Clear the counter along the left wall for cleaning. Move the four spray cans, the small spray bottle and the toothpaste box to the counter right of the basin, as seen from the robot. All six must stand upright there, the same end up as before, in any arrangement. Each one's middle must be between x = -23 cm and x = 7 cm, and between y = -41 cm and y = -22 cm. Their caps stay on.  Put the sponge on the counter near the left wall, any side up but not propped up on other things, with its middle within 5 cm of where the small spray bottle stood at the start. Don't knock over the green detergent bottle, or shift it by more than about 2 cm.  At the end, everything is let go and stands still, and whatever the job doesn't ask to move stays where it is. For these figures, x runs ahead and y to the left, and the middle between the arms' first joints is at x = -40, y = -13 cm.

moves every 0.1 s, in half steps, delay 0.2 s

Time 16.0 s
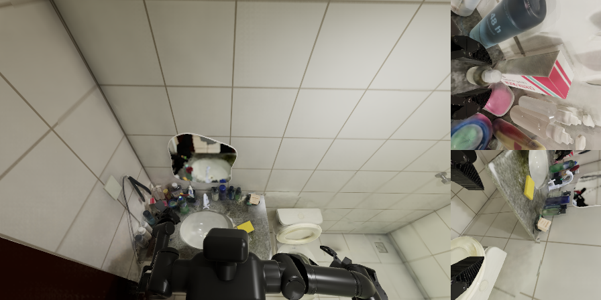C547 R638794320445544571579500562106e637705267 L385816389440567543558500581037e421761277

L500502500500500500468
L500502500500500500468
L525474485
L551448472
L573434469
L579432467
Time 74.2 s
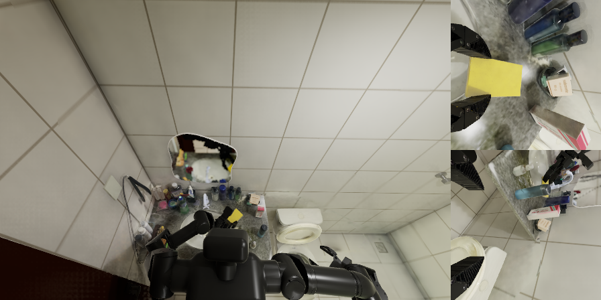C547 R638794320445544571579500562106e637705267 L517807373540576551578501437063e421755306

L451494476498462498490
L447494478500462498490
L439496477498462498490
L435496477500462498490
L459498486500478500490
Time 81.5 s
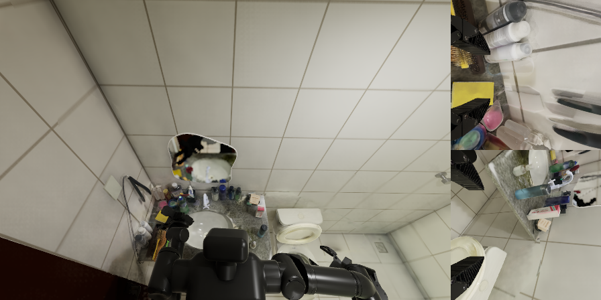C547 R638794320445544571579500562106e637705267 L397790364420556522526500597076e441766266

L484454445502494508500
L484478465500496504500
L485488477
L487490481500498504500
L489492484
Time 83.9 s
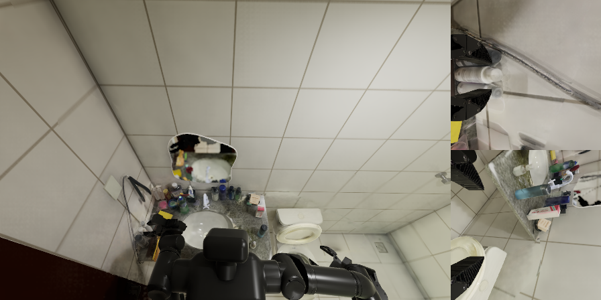C547 R638794320445544571579500562106e637705267 L383779346412546507508500600044e447765257

L478512499498492498500
L476512499500494500500
L480512501
L484510499500496500500
L488506501
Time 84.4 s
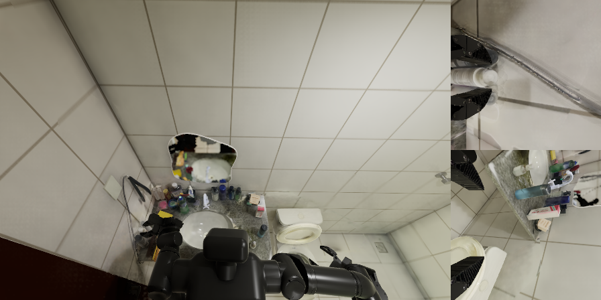C547 R638794320445544571579500562106e637705267 L377783346411546501501500600043e447765261

L490504500e482500503
L490506500e478498501
L490506500
L492508500498498500500
L492506498
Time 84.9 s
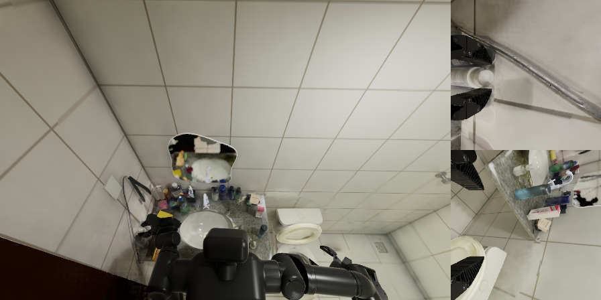C547 R638794320445544571579500562106e637705267 L374784346411546500500500600043e444765262

L494502498
hold
hold
hold
hold
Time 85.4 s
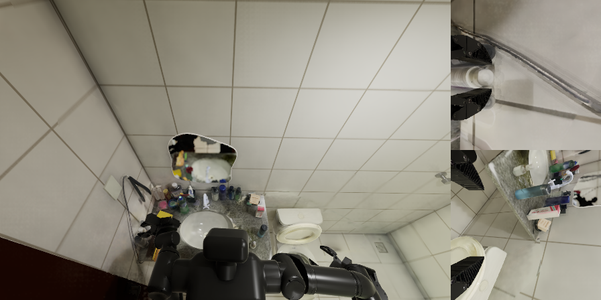C547 R638794320445544571579500562106e637705267 L373785346411546499499501600043e443765262

L500500500500498500460
L500500498500500500460
L500500500500500500463
L500500500500500500463
L500500500500500500464
L500486502500514500490
L502470504500526500490
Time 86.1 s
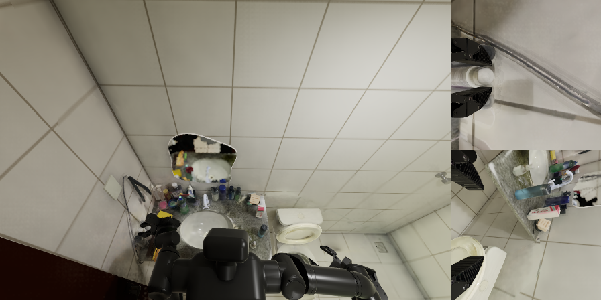C547 R638794320445544571579500562106e637705267 L373785346411546499499501600037e443765262

L530440493500530502490
L562422489500530500490
L546448494502518500490
L514482499
hold
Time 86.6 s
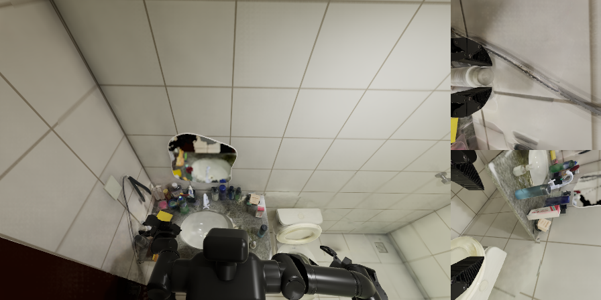C547 R638794320445544571579500562106e637705267 L381773345414547519521500598037e439762252

hold
hold
L514462505500516500490
L528426509500532500490
L538416510502536504490
L546430510500536504490
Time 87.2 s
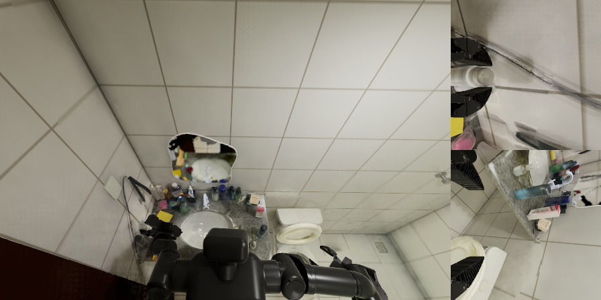C547 R638794320445544571579500562106e637705267 L384766347417548529533500594037e436760249

L557452514500536500490
L559462515502532502490
L542478510500522502490
L549490514500522500490e476486489
L561492517500526500490e473484487
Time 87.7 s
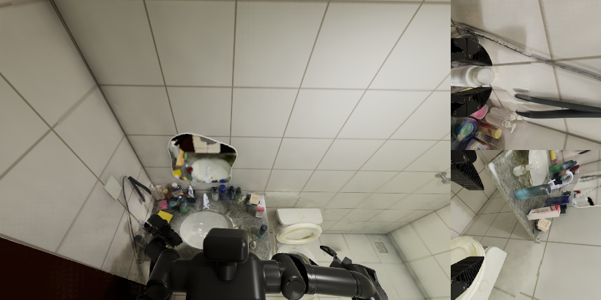C547 R638794320445544571579500562106e637705267 L397755350427546551557500582037e430756243

L563496517498526500490
L563502517500524500490
L567506519500524500490
L569510517498524498490
L569510519500524500490
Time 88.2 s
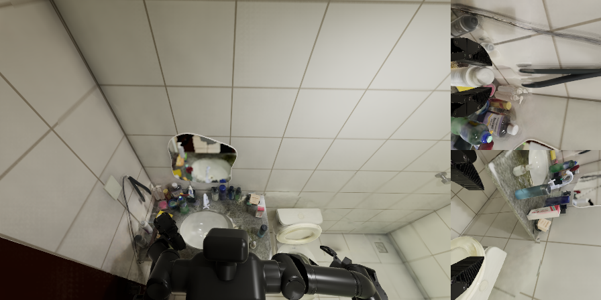C547 R638794320445544571579500562106e637705267 L411754355440546565573500568037e425754241

L569514519500522500490
L569518517500522498490
L567518519500520500490
L569522519498520500490
L569520521500522498490
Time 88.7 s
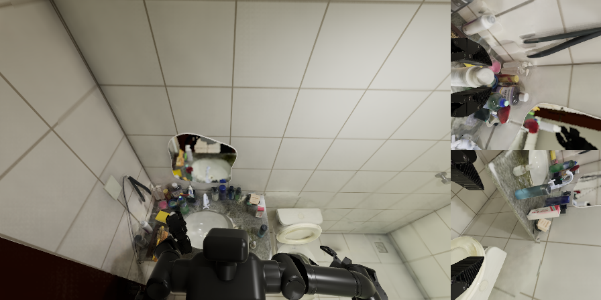C547 R638794320445544571579500562106e637705267 L428757360454546576585500552037e423753242

L567518521500520500490
L567520519500520500490e505512522
L567520519500520498490
L565520517498518500490
L569518521500520500490
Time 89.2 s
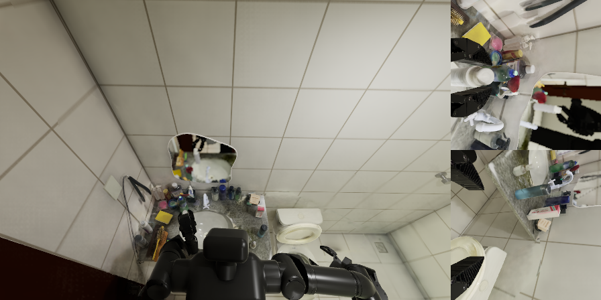C547 R638794320445544571579500562106e637705267 L446762365469546583594500535037e421755246

L567516521500522500490
L565514521500522500490
L569512521500522500490
L567512519500520500490
L567510521502522500490
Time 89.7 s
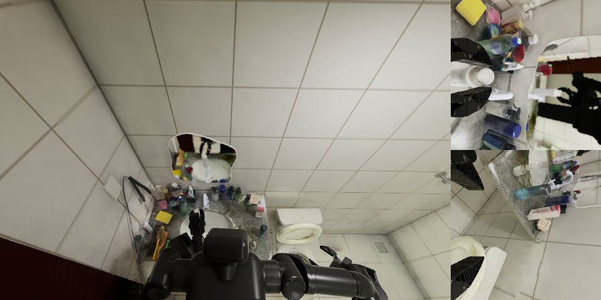C547 R638794320445544571579500562106e637705267 L465767370486547587599500515037e421758255

L569508521502524500490
L565506517500524500490
L567502517500526500490
L571500517500526500490
L565500513500524500490
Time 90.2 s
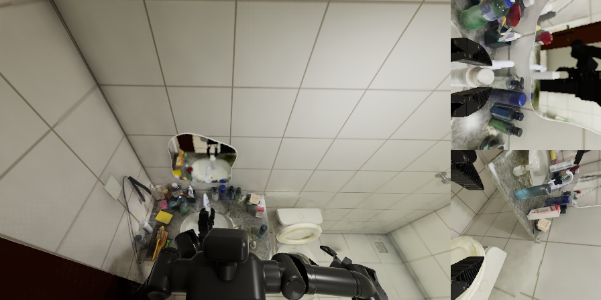C547 R638794320445544571579500562106e637705267 L482769374506547588600500493037e422760264

L567498511502526500490
L568498509502530500490
L556500508500524502490
L556498506500524502490
L570498503502530500490
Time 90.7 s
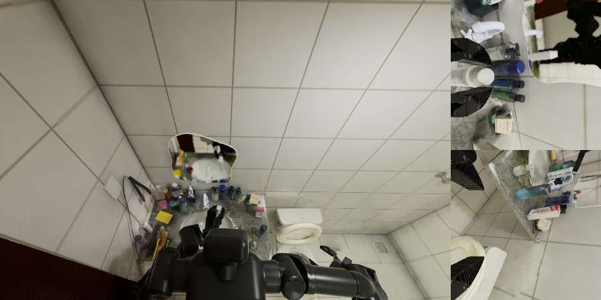C547 R638794320445544571579500562106e637705267 L499770377526547584595500470037e421761275

L554498504502522500490
L554500500500522500490
L568502495500530500490
L554500498502524500490
L552502498502522500490
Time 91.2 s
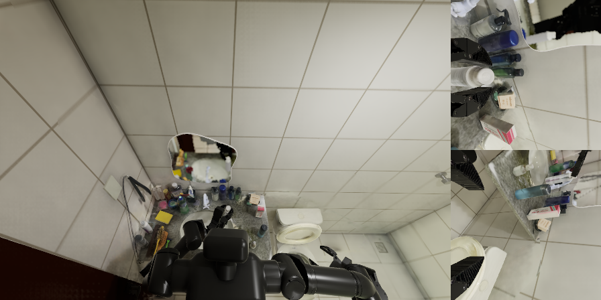C547 R638794320445544571579500562106e637705267 L516770376547547575585499447037e422761285

L566504493500528500490e514498541
L554504496500524500490
L554504496502522500490
L566506493502528500490
L558506494500524500490
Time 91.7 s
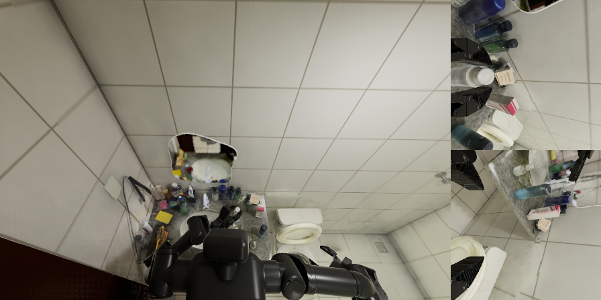C547 R638794320445544571579500562106e637705267 L528772374561547564573500431037e423760294

L556506496500522500490
L566510489500526500490
L558508492502524500490
L552514496502520500490
L548520498502518500490
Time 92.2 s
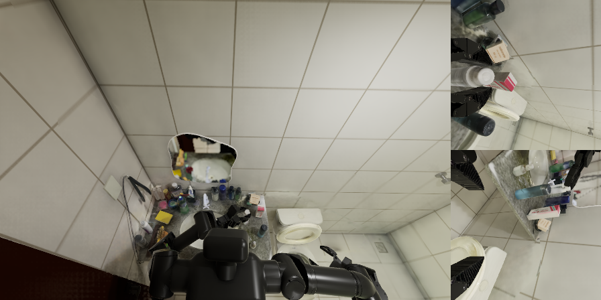C547 R638794320445544571579500562106e637705267 L546775371575547547553499415037e426757305

L544520496500516500490
L536516496500512502490
L526508499500508500490
L516510501
L508516506
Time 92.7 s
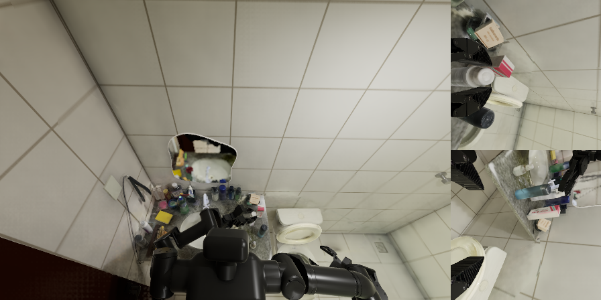C547 R638794320445544571579500562106e637705267 L555780370580547537542500409037e430756311

L508514502
L508510500
L508508500
L508510500
L508510500
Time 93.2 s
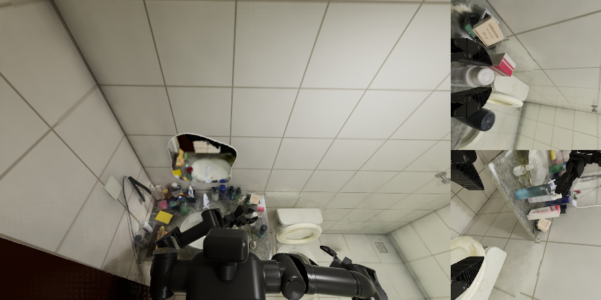C547 R638794320445544571579500562106e637705267 L556783371580547537542500409037e431756311

L506508500
L504506500
L504502500
L504500498
L504498498
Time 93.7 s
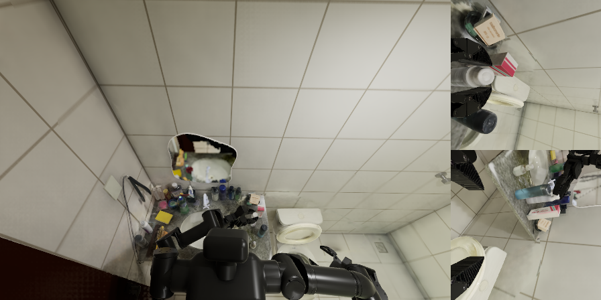C547 R638794320445544571579500562106e637705267 L557785371580547537542500409037e432756311

L504498498
L504498498
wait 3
L500500500500500500523
L500500500500500500523
L500500500500500500521
L500500500500500500509
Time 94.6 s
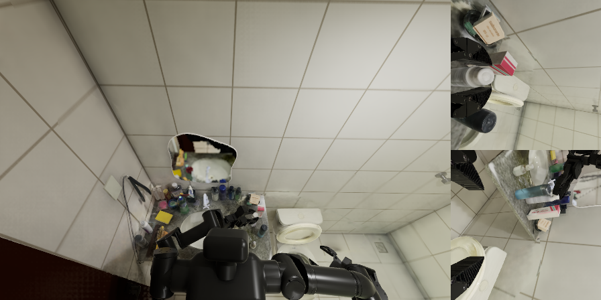C547 R638794320445544571579500562106e637705267 L558785371581546537542500409051e432756311

hold
hold
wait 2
L476486489
L451472478
L441468479
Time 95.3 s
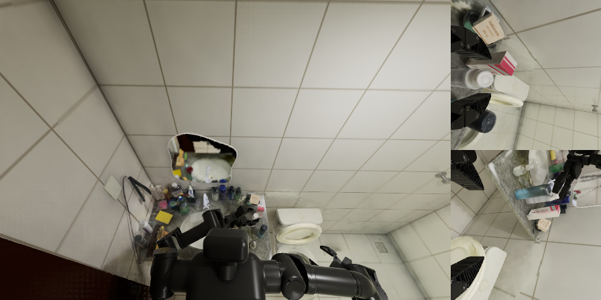C547 R638794320445544571579500562106e637705267 L557785370581546537541500409059e431756310

L437474489502486502500
L430480499502474502500
L452488496498482500500
L452494504498476500500
L442494512500466500500e499520436
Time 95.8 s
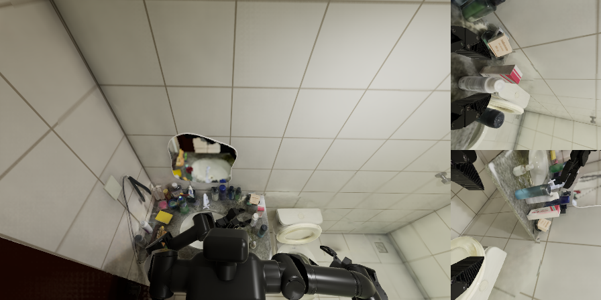C547 R638794320445544571579500562106e637705267 L541778367575547546552500415059e421756301

L438500509500464498500e501522428
L438500511500462498500
L438502509498464498500
L440500509500464498500
L436502509500462498500
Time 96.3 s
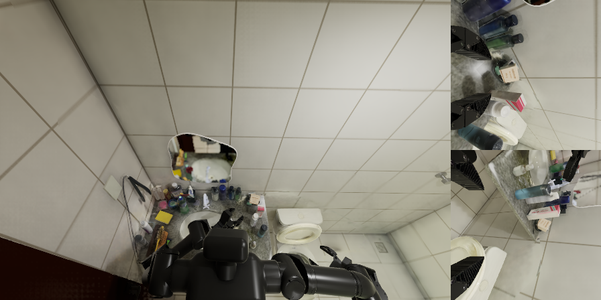C547 R638794320445544571579500562106e637705267 L525778371556546569577501437059e421760287

L434502505500464498500
L430504505502464498500
L430504503502464498500e515504435
L458506498500478498500e514504455
L456504498500480498500
